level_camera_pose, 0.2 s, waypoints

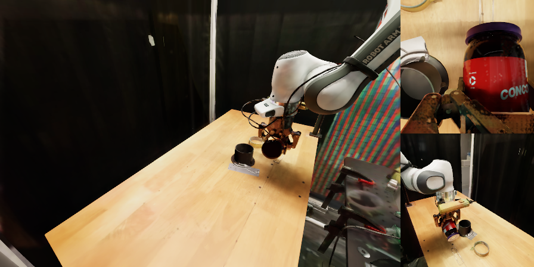R 293 372 532, 11 99 10, 76 -2 -65, 70. Camera 472, 0 49 87, 100 1 0
R573593383511599510576498435070

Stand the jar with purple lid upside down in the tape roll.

R573587393493599490577499437030
